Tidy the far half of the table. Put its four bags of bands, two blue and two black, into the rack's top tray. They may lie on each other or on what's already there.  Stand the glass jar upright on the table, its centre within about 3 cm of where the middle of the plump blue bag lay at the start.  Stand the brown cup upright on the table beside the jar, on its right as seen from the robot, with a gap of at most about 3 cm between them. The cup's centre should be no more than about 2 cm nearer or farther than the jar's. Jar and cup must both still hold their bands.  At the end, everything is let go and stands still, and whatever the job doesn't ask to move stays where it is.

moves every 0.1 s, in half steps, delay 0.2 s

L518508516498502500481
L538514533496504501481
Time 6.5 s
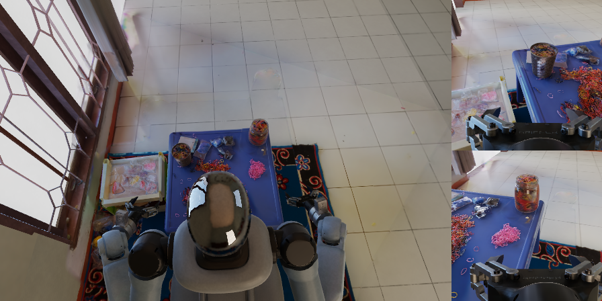C561 R576796367479560578596499527104e571757221 L410797355517562577598499479102e429761215

L555514545496508501485e442512525
L558512548496508501500e434512530
L559518544496508501500
L561516546496508499500
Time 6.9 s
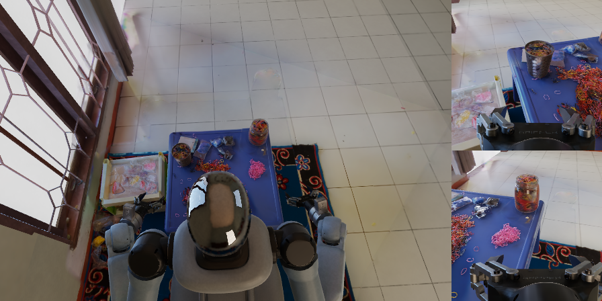C561 R576796367479560578596499527104e571757221 L419801364518565574597500476085e415760220

L559522542494510501500e327444560
L558528538492510503500e350456581
L557524540492508503500
L557520542494508503500
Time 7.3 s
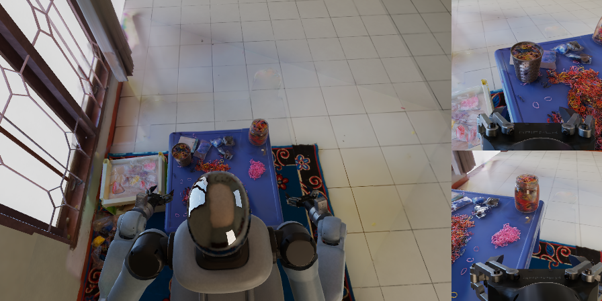C561 R576796367479560578596499527104e571757221 L428804372521567571596499473085e394756231

L557520544496508501500
L555520543496508501500
L553520545494508503500e444496618
L552518547496508503500e454496621
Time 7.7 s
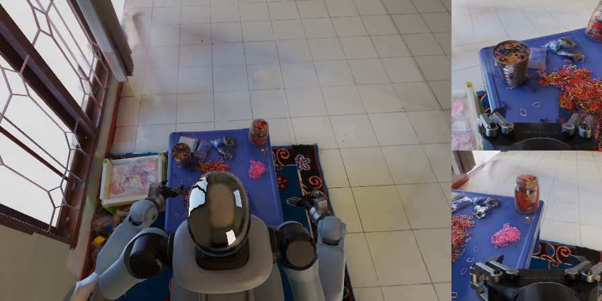C561 R576796367479560578596499527104e571757221 L441809381523571566595499468085e377755254

L550518549496508503500
L553520545496508503500
L550516549496506503500
L552518547496506501500e496500608
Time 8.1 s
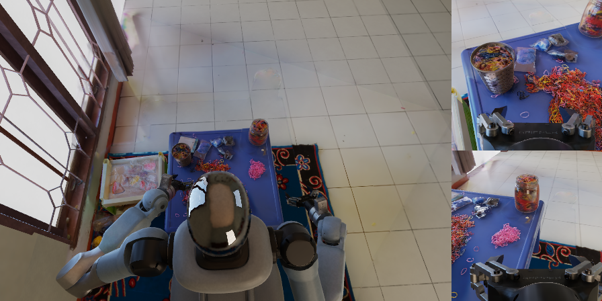C561 R576796367479560578596499527104e571757221 L451813390525574562593499464085e372756275

L550516551496506503500
L548518551496506503500
L550516553496508503500
L544520552496506503500e515488599
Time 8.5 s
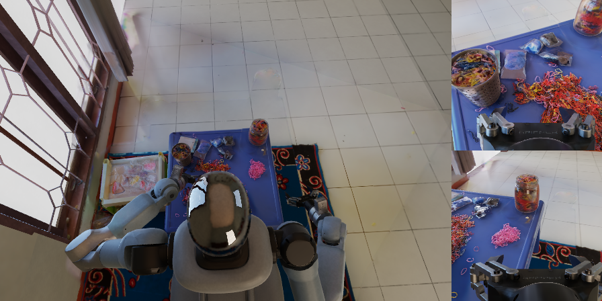C561 R576796367479560578596499527104e571757221 L461816399527577558591499460085e373757295

L541518556496506503500
L541518554495506505500
L541518556496506503500e529486588
L539518555496506503500
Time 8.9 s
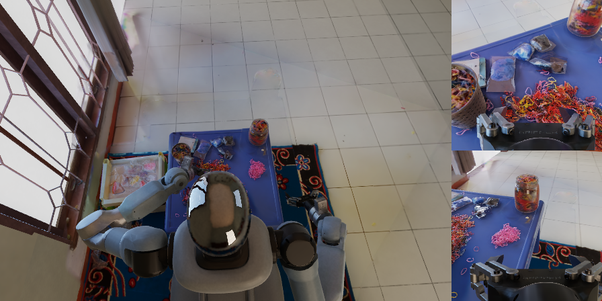C561 R576796367479560578596499527104e571757221 L470820408527579555590499456085e377757311

L535518559495506505500
L539518557496506503500e538476582
L534518561496504503500
L532518561495504505500
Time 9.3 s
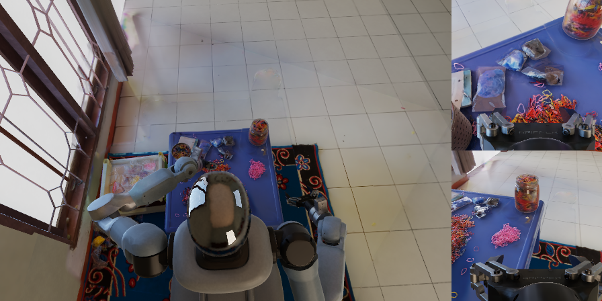C561 R576796367479560578596499527104e571757221 L478823419529582550588499452085e385754327

L535518559495506505500e545468572
L530518562495506505500
L524516566495504505500
L526518564496504503500
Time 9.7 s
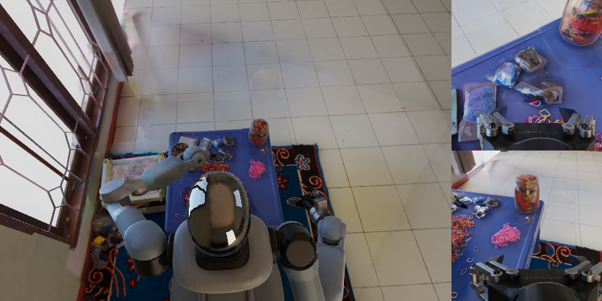C561 R576796367479560578596499527104e571757221 L487827432529584545585499448085e395749342

L524518566495504505500
L518518561497504506500e557462556
L508508543
L502508534498500504500
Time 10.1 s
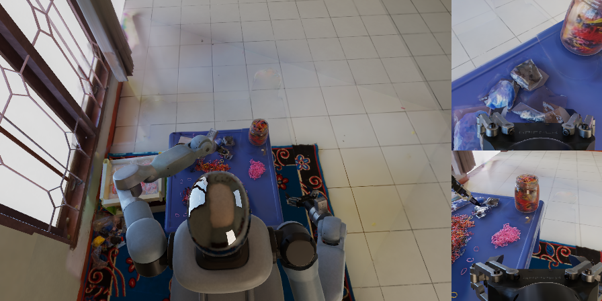C561 R576796367479560578596499527104e571757221 L493830442529586542583499445085e404744351

L508510531498502504500e536470531
L512506534e538462533
L499502522
L498504518498502502500
